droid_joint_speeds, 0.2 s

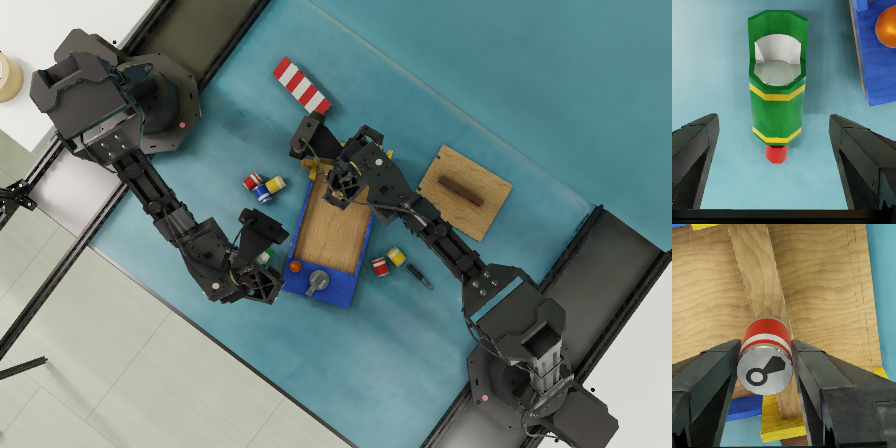R joints -13 34 -18 4 67 -23, 118 51 95, -2 15 -99, 99 13 0, 25. L joints -23 17 11 7 65 -122, -139 92 81, 13 1 -99, 10 -99 0, 55. Camera -27 -23 1068, 5 3 -100, 59 -81 0

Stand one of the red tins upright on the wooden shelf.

[0.00, 0.04, 0.00, 0.02, -0.04, -0.01, 1.00, 0.00, 0.00, 0.00, 0.00, 0.00, 0.00, 0.10]
